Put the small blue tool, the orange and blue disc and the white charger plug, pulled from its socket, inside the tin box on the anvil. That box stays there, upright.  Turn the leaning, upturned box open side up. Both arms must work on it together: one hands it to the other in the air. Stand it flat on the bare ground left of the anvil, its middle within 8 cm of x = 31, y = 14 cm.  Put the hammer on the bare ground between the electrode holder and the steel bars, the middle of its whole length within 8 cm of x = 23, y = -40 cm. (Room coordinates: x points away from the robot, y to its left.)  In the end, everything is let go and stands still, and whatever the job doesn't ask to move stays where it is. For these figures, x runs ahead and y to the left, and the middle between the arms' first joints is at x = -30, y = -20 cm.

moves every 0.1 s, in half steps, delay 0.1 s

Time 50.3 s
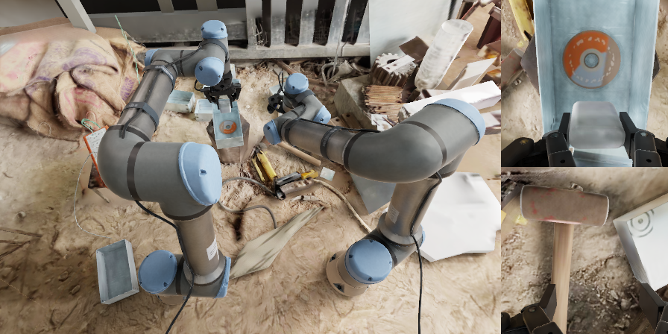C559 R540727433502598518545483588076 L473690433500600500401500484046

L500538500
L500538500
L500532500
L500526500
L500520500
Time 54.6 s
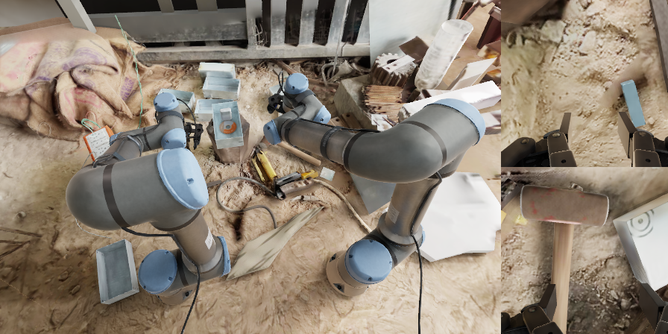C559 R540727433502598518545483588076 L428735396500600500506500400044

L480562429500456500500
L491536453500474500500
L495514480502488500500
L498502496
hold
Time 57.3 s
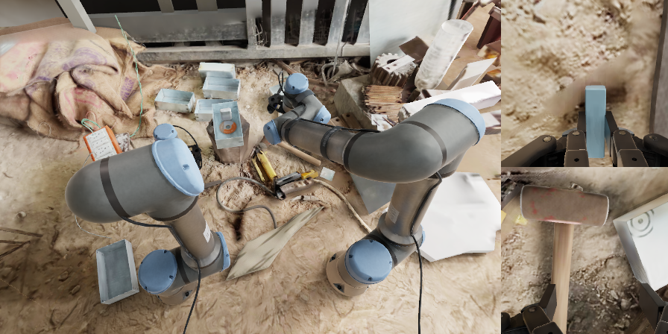C559 R540727433502598518545483588076 L426750385500600500527500404018

L500362502500504500490
L500364502500506500490
L500364502500508502490
L500364500502508502490
L500364500500508500490
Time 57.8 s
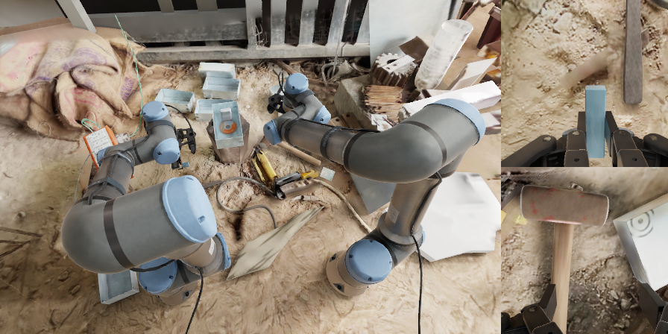C559 R540727433502598518545483588076 L426721385500600500524500403018

L500364500500506500490
L498364502500506500490
L498364500502506500490
L500414500
L500462500
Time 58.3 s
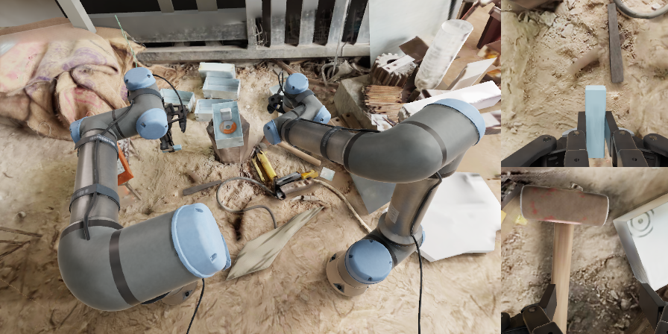C559 R540727433502598518545483588076 L426689385500600500518500402018

hold
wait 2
L517496515
L563488550498502500490
L633480590
L696480610500504500490
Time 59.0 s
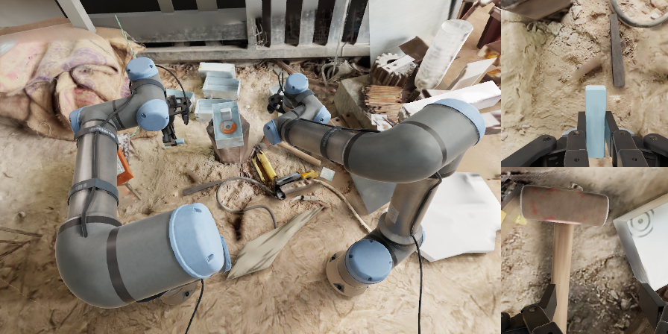C559 R540727433502598518545483588076 L436687393500600500517500402018

L730488602
L722494578500504500490
L664500544
L579500517
L520502503
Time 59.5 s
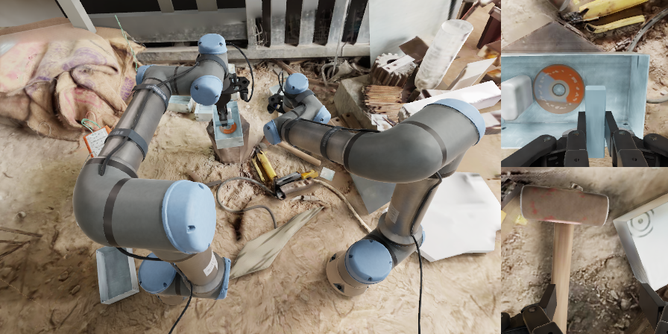C559 R540727433502598518545483588076 L476686408500600500515500401018

hold
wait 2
L500512500
L500524500
L500534500
L500534500
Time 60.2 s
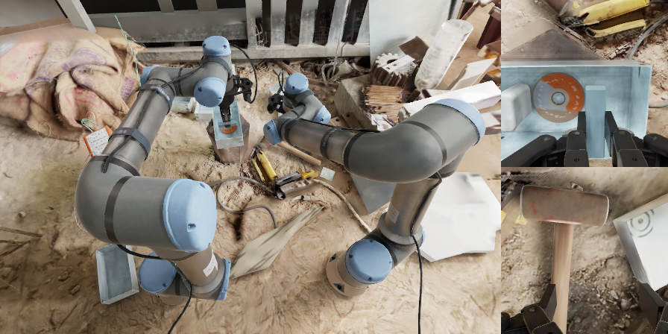C559 R540727433502598518545483588076 L476689409500600500515500401018

L500534500
L500530500
L500530500
L500530498
L500534498
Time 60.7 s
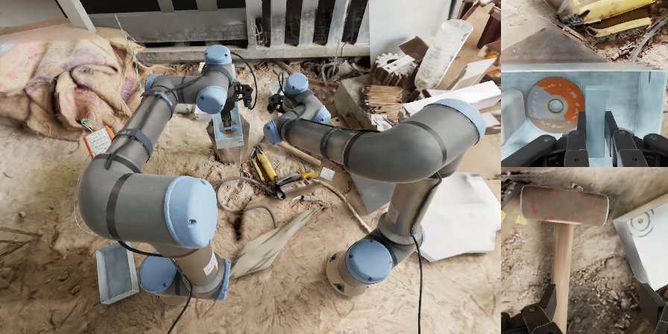C559 R540727433502598518545483588076 L476696409500600500515500401018

L500534498
L500534500
L500522500
L500516500
L500512500
